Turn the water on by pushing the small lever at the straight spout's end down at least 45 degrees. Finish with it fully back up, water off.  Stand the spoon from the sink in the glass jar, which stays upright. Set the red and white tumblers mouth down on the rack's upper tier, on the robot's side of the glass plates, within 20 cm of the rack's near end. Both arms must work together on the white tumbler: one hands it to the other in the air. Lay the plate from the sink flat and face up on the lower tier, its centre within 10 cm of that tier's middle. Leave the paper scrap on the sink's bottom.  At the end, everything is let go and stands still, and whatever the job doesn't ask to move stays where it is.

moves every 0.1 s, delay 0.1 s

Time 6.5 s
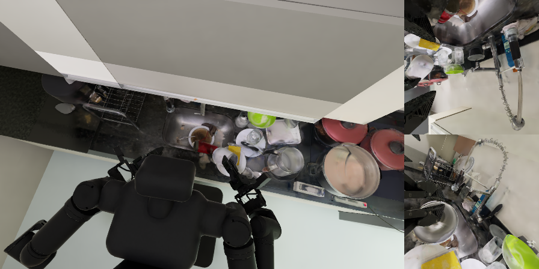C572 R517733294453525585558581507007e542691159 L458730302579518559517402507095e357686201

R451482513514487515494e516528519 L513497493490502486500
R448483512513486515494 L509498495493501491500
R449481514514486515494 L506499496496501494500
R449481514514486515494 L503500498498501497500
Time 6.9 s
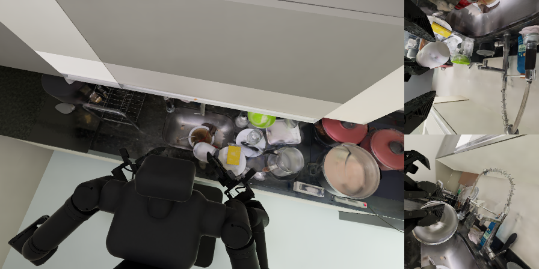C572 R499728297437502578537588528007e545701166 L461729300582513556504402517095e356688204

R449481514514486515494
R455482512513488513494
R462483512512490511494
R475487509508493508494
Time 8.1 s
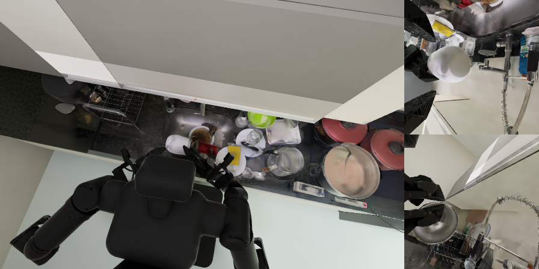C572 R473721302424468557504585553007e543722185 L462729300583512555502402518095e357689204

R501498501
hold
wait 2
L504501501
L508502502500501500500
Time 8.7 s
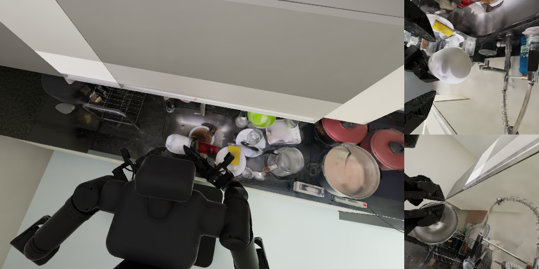C572 R473720302425467557504584554007e543722185 L462729300583512555502402518095e357690204

L518503506500502500500
L526505509500503501500
L529503511
L527503513
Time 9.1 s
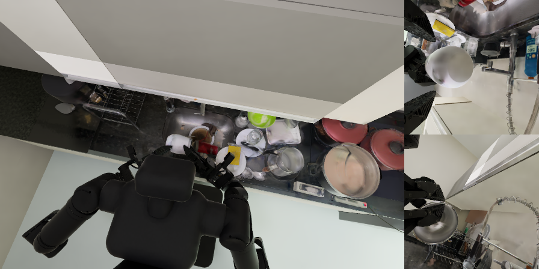C572 R473720302425467557504584554007e543722185 L471731303584514552504402518095e360701209

L525503514
L523502514
L520502512
L517502511
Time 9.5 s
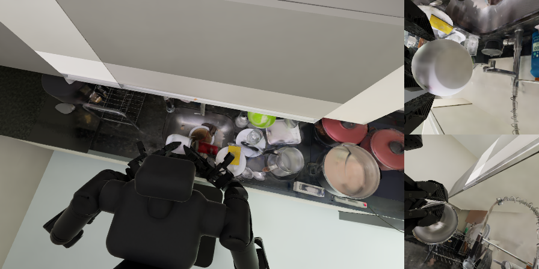C572 R473720302425467557504584554007e543722185 L480732307584513552504402518095e365711213

L509501506500501500475
L503501503500501500475
L500502500500500500478
L500501500500500500485
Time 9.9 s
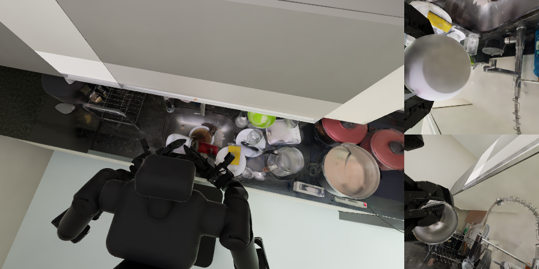C572 R474720302425467557504584554007e543722185 L483732309585513551504402518086e368715216

L500501500500500500485
L500501500500500500485
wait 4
R499500500500500500522
R499500500500500500522
R500500500500500500518
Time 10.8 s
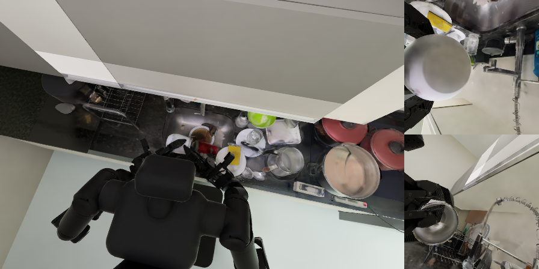C572 R473720302424467557504584554021e543722185 L483732310585513552504402518086e368715216

R501500501500500500507
hold
hold
hold
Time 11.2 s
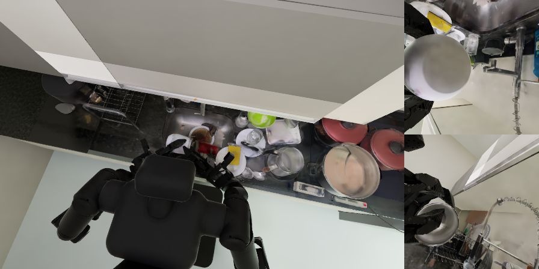C572 R473720302424467556503584554027e543722185 L483732310585513552504402518086e367715216

hold
R508500499 L492500501
R515500497 L485500503
R525508496500499496505 L473501509503501505490
R531514496501498493505 L465501513507502508490
R525526505502496485509 L463500519512504513490
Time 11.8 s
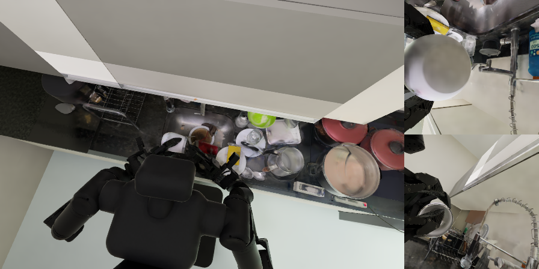C572 R481721301423468556505583555029e548720186 L475732312585514551507401515086e362711218

R515535512503495479507 L466503521514505517490
R512536517505494477511 L467502523516505518490
R510537518505493477508 L467502523516505518490
R509537519505493477512 L466501524516505518490
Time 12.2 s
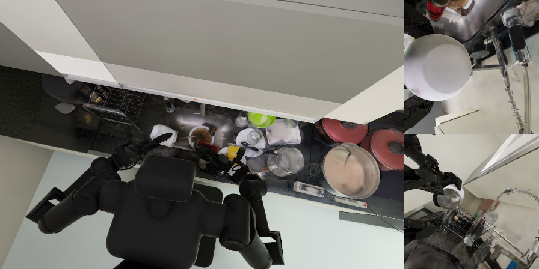C572 R487736306413490548525576560040e558720194 L462732320584523548530405493086e352703227

R509536519505493477508 L466501524516505518490
R509536519505493477511 L466501525516505518490
R509536519505493477508 L467501526516505518490
R509536518505493477512 L466500529515505518490
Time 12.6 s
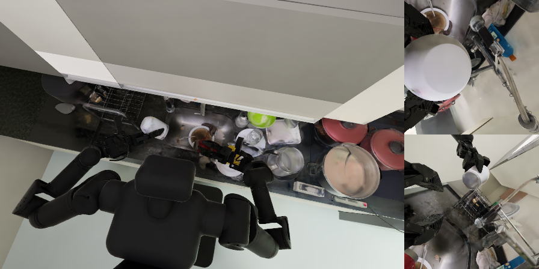C572 R491753313410518540542560568051e567720207 L449732330581533548552421468086e345696234

R509535518505493478509 L466499531515505518490
R509533515504492478512 L466498535515505517490
R509531512504491478508 L467496538515505516490
R509527510503489479509 L466495544515504516490
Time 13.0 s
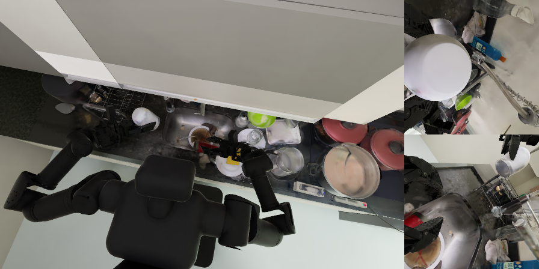C572 R496770319418548531551538577066e572719221 L434732344575543550566449445086e341689243

R509526507501488480506 L466495547514504516490
R510523506501487480507 L466494549514504516490
R509521504501487480505 L466492551515504515490
R509519502500486481507 L465493549513503513490
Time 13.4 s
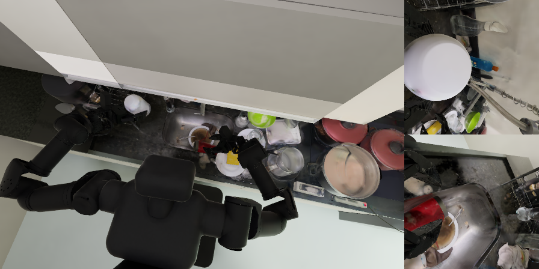C572 R500780320429568519546525585072e574716232 L423731361569549554570475434086e339683253

R509518500499485481505 L463496547511502512490
R510518500499485481506 L459499543508500510490
R508516499499484482500 L456500540505497508490
R508517498498484482506 L451502536502495505490
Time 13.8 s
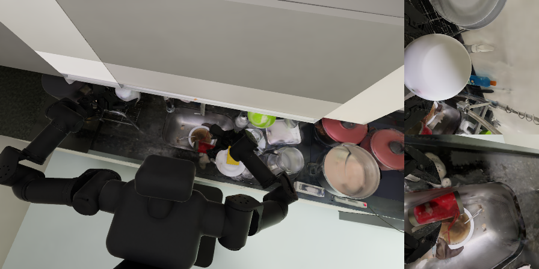C572 R505790319451587502530515594079e574712248 L405730381561552560572497430086e339676263

R508517499497485482505 L449501533500494502490
R507519500496485484506 L448504531499493502490
R507520502495485485505 L451505529499493502490
R508525505492486487500 L463514523496495504490
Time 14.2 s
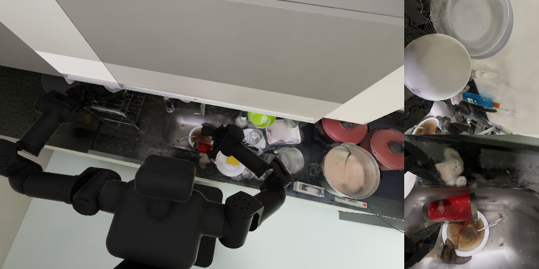C572 R510798317474596487513516598086e570710261 L386731393554553565577499436086e340669271

R506529508490487490500 L473524517493497506490
R507532512487491495500 L484531511491499508490
R509538514485495498500 L488536507490499509490
R500500500500500500500 L500500500500500500490
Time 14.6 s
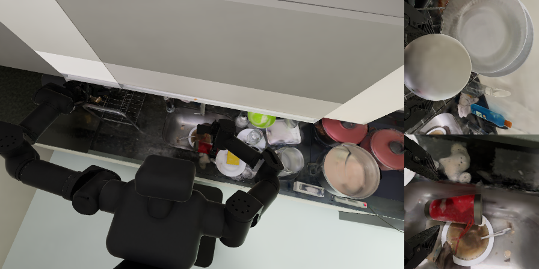C572 R510802319481595477504524597090e564708269 L379740398548564560579499438086e343662281

R500500500500500500500 L500500500500500500490
R500504498497497502500 L498503503
R505507500 L500503503
L497501501
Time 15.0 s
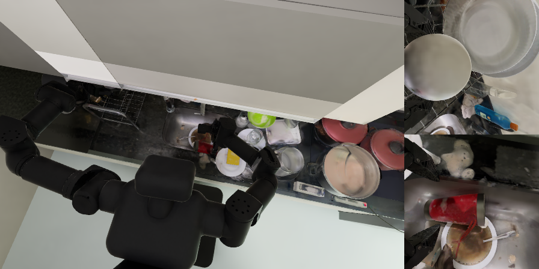C572 R511804319480595474503527596088e562709270 L380742399548566559578499438086e345660284

L497500501
L498500501
L498500501
hold
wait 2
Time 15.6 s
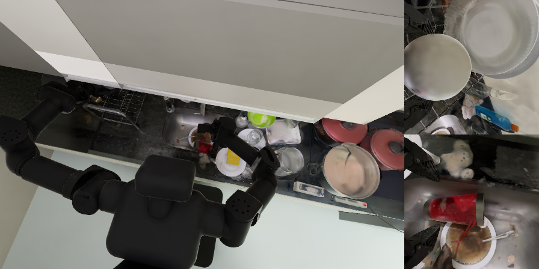C572 R510804319480595474503527596088e561709271 L379742399547566559579499438086e345660284

hold
R501504504498499499500 L499501501
R502508509495498499500 L498504501499500501490
R502510510495498499500 L496510501497500503490
R502511508496498498500 L495514501496499503490
R501513504496498498500 L495516500496499502490
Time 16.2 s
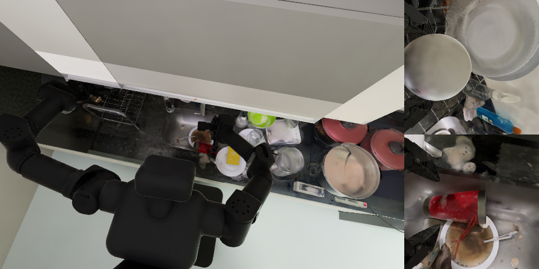C572 R511807322482593468500533594088e556709275 L378744400546567558579499439086e346659286

R501514504496498499500 L496516499498500502490
R502514503496499499500 L498514499
R502514503496499499500 L499513498
R500508502 L500508499
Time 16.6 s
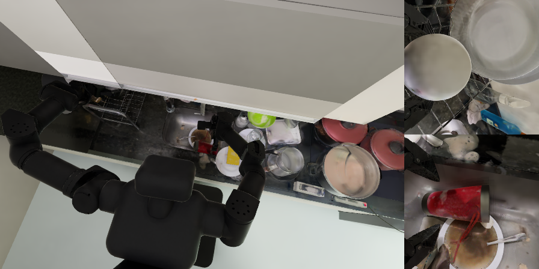C572 R512813323485591462498538592088e548709279 L377749400544569557579499439086e348659289

R500502501 L500504499
L500503499
L499503498
L499503498
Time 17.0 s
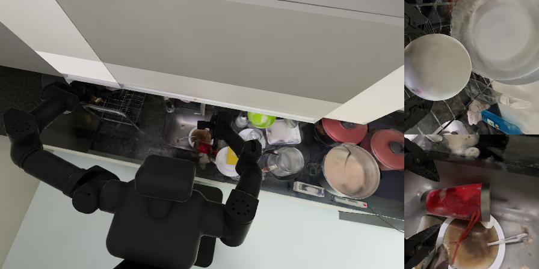C572 R512814323485591460498540592088e545710280 L377750400544569557579499439086e348660290

L499502498
L499502498
L499502498
L499502498
L500502498
L500502498
L500502499
L500502499
L500502499
L500502499
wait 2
R499505498 L500501499499500500514
R498511496 L500501499499500500509
R496521490 L498496498500500500508
R494527486 L497487498502500499505
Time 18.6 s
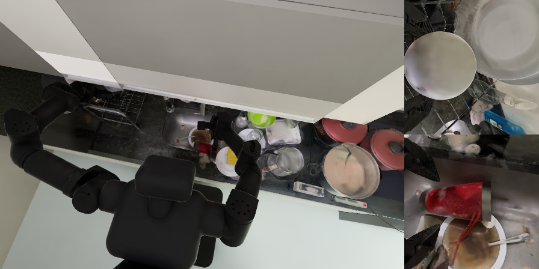C572 R512817323485591461498539592088e543711280 L376752399544571555579499439091e348660289

R494526486 L492478491503500498500
R494523488 L488471486503500497500
R496513493 L493476494503499497500
R498507495 L495475496504499497500
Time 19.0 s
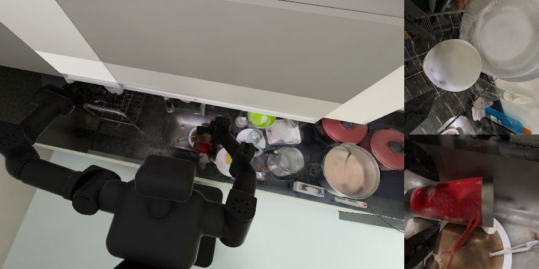C572 R510826319485591461498540592088e538714279 L372746393544570556579499439094e343663279

R499505497 L493475491503501498500
R499506497 L492473493504500497500
R498504497 L497477499504499498500
R499502498500500500472 L498481499503499498500
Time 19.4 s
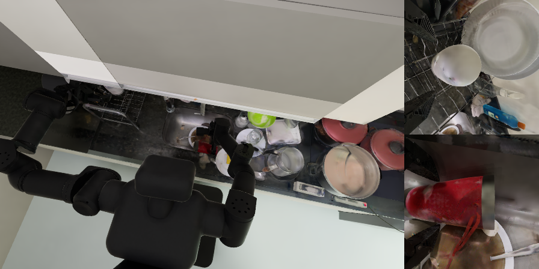C572 R510828318485591460498540592088e536714279 L368740388545568557579499439094e340670270

R499502499500500500472 L497482498
R500502499500500500477 L496484498
R500501499500500500484 L497486499
R500501499500500500484 L498487499502500499500
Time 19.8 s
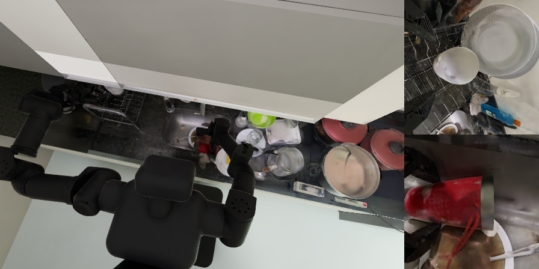C572 R510828318485591461498540592077e536715279 L367736386546567558579499439094e339674266

R500501499500500500484 L498489499
L498490499
L498491498502500499500
L498491499
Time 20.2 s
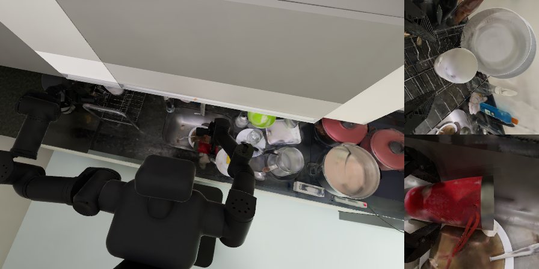C572 R510828318485591461498540592077e536715279 L366733385546566559579499439094e339676264

L498494500
L500494502
L500496501
L500496501
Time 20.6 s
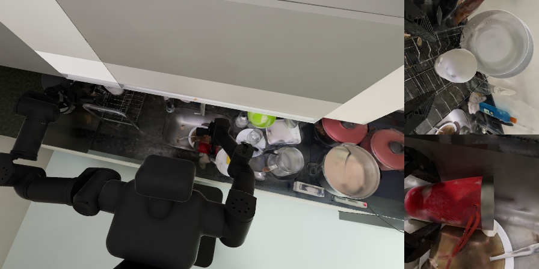C572 R510828318485591461498539592077e536715279 L365732384547566559579499439094e339677263

L500496502
L500496502
L500496502
L500497501
L500498501
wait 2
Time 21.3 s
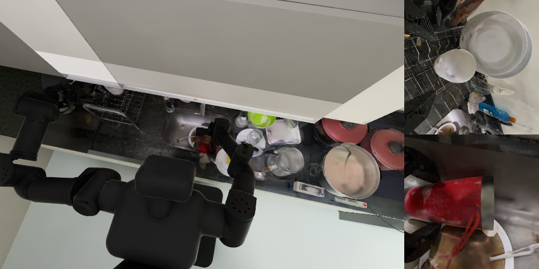C572 R510828318485591461498539592077e537715278 L365731385547565560579499439094e339678262

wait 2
R499497500501500499490 L501496493501501498500
R499494502503501499490 L502492487503501497500
R497485506506501500490 L505486472506502496500
R496477509508502500490 L509480460509504495500
R495472512510502501490 L512483460512505499500
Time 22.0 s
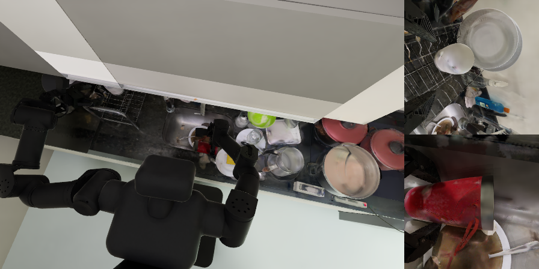C572 R509825318486593466500534594077e544715276 L367726377552559562577500436094e340684253

R496472513510503501490 L516489464515507504500
R496469511509505502490 L522497467516509508500
R494466510508507504490 L523503469516509511500
R492460508506511509490 L525505471516509512500
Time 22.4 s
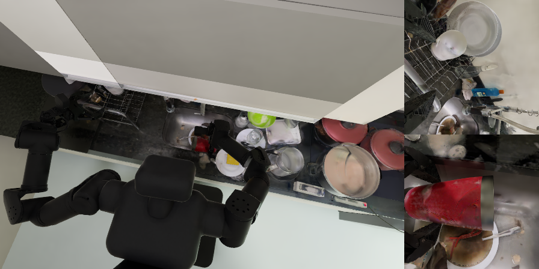C572 R507814322483596480506521597077e556713271 L374722363555548569569521430094e345694233

R492455506505514512490 L526507471516509513500
R492452504503516515490 L527507471517509513500
R488451500501517518490 L527507472517509513500
R486453498498517518490 L527508472516509513500
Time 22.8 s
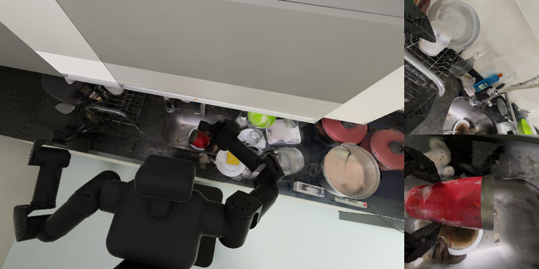C572 R502796323462592490523520595077e565713262 L384723352555540573551553432094e352698218

R483455496496516519490 L527507472516509512500
R479457495496516520490 L528508472516509512500e522509477
R478459493494515519490 L528509473516509513500e522510479
R475461491493514520490 L530507474517509512500
